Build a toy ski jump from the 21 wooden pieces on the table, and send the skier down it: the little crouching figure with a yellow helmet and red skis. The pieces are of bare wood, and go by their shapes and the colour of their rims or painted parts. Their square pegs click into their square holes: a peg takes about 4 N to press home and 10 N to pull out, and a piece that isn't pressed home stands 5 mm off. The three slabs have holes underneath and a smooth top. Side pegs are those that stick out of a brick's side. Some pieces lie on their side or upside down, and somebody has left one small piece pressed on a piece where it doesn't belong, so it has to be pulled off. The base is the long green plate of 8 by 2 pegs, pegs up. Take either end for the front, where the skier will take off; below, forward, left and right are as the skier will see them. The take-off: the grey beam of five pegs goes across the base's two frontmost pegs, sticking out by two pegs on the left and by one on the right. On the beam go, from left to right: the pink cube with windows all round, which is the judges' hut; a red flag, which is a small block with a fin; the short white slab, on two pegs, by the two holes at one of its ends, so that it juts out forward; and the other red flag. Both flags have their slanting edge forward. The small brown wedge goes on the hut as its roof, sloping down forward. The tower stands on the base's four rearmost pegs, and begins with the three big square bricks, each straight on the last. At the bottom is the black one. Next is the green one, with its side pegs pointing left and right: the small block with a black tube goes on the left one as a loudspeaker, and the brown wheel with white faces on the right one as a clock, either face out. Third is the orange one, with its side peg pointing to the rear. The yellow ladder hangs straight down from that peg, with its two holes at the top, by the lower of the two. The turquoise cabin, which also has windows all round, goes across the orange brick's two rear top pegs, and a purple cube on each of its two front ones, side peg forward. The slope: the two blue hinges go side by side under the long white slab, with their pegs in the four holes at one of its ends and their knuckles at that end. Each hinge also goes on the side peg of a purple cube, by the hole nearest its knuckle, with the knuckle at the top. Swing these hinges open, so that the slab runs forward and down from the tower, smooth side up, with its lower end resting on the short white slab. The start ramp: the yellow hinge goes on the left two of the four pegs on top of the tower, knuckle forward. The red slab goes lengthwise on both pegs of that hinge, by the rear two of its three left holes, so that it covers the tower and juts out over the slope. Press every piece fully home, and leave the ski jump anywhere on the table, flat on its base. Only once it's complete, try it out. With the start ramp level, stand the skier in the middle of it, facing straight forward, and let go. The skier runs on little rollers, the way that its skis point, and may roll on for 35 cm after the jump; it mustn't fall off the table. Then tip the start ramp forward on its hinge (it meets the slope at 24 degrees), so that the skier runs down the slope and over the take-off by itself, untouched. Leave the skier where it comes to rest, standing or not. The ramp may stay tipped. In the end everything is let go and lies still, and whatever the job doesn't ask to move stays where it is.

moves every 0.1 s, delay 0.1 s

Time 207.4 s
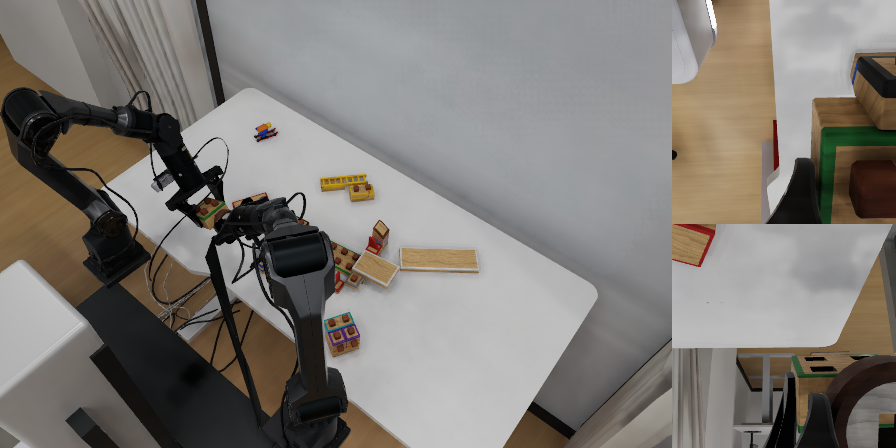C553 R445749437444567548435500424051 L436756447537589472565498576064

L498502496
L498502496
L498502496
L498502496
L498502497
L498501498
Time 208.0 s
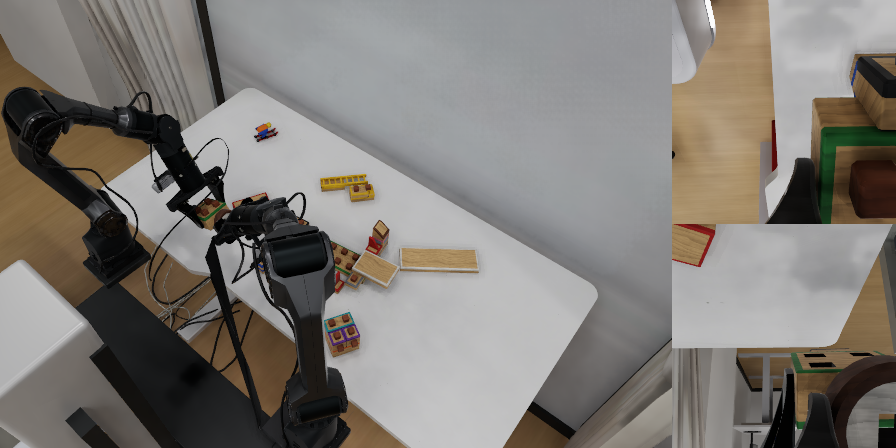C553 R445749437444567548435500424051 L436757447536589471565498576064

hold
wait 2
R498501503
R495503505499500499490
R495503505
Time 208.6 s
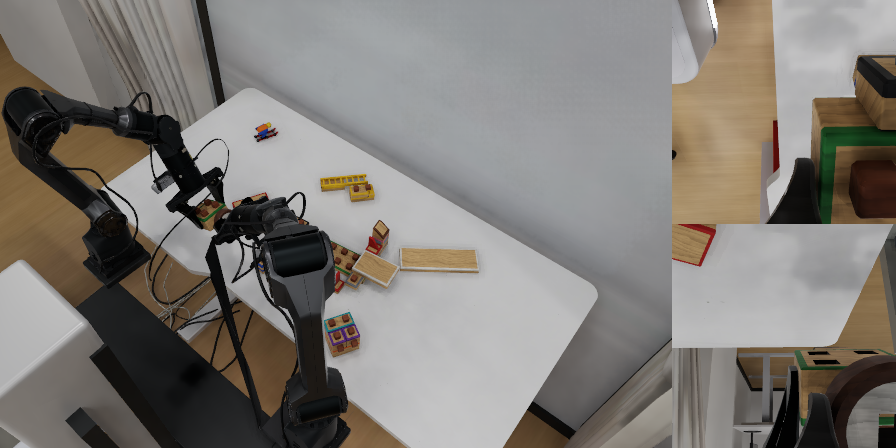C553 R445749438444567548435500424051 L436757446536589471565499576064

R496503503
R498502502
R500501502
hold
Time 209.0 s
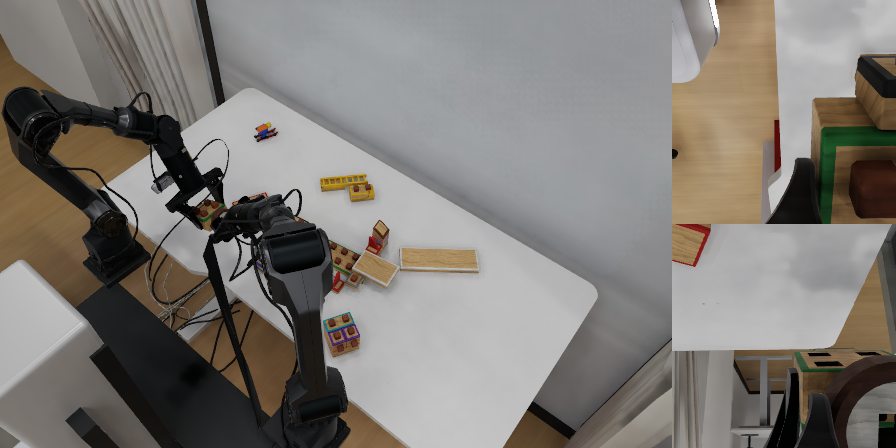C553 R443749438443568547436499423051 L436757446536589471565499576064

hold
hold
R500502502
R498503502
R496504504
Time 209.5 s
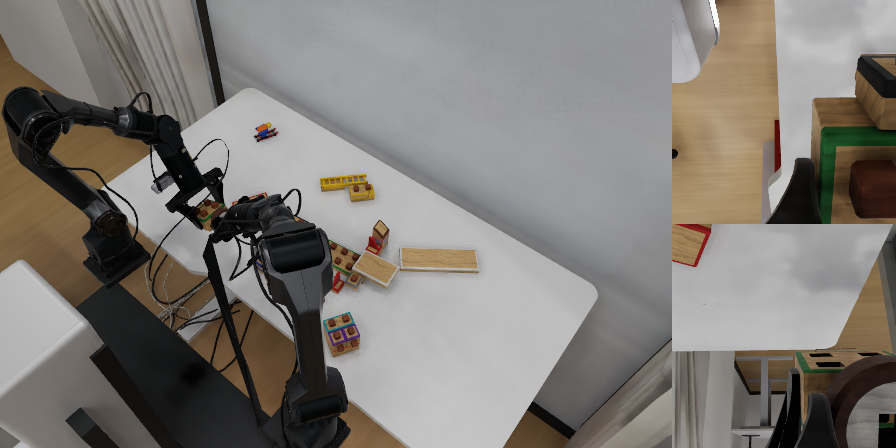C553 R443750439444568547436499423051 L436757446536589471565499576064

R495504505
R496502505
R497501503 L502499499
R498500502 L502499499
